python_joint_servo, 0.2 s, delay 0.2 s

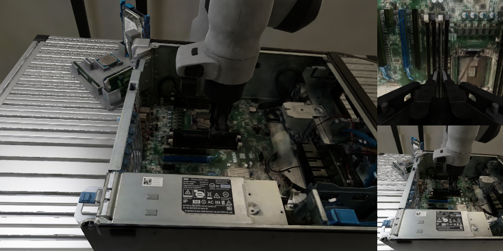R joints 37 8 -11 -159 9 167 34, 350 159 57, 1 2 -100, -89 -47 -1, 7. Camera 722 256 465, -64 -27 -72, -46 88 8
arm.servo_j([0.645, 0.137, -0.187, -2.770, 0.166, 2.911, 0.601])
arm.gripper.move(0.007)

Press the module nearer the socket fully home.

arm.servo_j([0.649, 0.115, -0.197, -2.777, 0.144, 2.896, 0.620])
